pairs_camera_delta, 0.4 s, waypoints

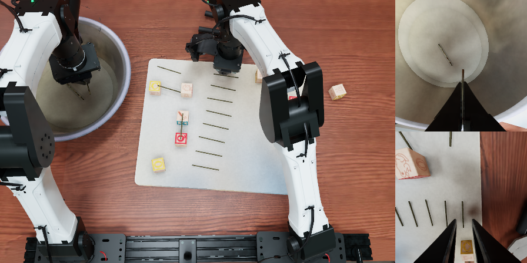R 76 -171 908, -2 31 95, 17 -94 31, 26. L -274 -127 832, -3 32 95, 94 -32 13, 3. Camera 856, 1 -31 -95

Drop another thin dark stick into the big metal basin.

R: position x=+3 y=+13 z=+22 rotation rx=-1.3 ry=+1.1 rz=-0.4 grip=+1 | L: position x=-6 y=+11 z=+24 rotation rx=-1.7 ry=-1.4 rz=-2.9 grip=-3
